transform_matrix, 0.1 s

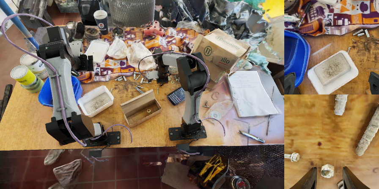R 335 -128 17, 0 -1 -100, 100 -2 0, 30. L 279 274 293, 45 -1 -89, 1 -100 2, 90. Camera -179 25 874, 45 -3 -89, -7 -100 0
right matrix: 0.024 1.000 -0.003 0.335 1.000 -0.024 -0.009 -0.128 -0.009 -0.003 -1.000 0.017; gripper: 0.030
left matrix: 0.894 0.009 0.448 0.279 0.016 -1.000 -0.012 0.274 0.448 0.018 -0.894 0.293; gripper: 0.090

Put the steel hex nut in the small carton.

right matrix: 0.024 1.000 -0.009 0.333 1.000 -0.024 -0.010 -0.129 -0.011 -0.009 -1.000 0.011; gripper: 0.031
left matrix: 0.894 0.009 0.449 0.279 0.016 -1.000 -0.013 0.274 0.448 0.019 -0.894 0.293
